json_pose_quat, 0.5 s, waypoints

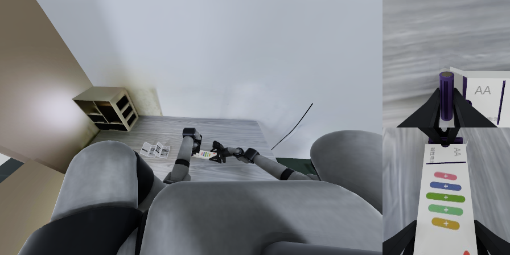R 432 -71 29, 16 77 -61, 98 -20 0, 54. L 458 54 25, 13 -3 -99, -20 -98 1, 13. Base. Camera 65 58 680, 70 0 -72, -1 -100 -1
{"right": {"position": [0.432, -0.071, 0.029], "rotation": [0.278, -0.698, -0.566, -0.340], "gripper": 0.054}, "left": {"position": [0.458, 0.054, 0.025], "rotation": [0.010, 0.993, -0.099, 0.066], "gripper": 0.013}, "base": [0.000, 0.000, 0.000]}

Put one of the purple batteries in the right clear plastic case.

{"right": {"position": [0.432, -0.073, 0.038], "rotation": [0.274, -0.699, -0.567, -0.340], "gripper": 0.049}, "left": {"position": [0.456, 0.059, 0.047], "rotation": [0.028, 0.989, -0.120, 0.088], "gripper": 0.010}, "base": [0.000, 0.000, -0.001]}
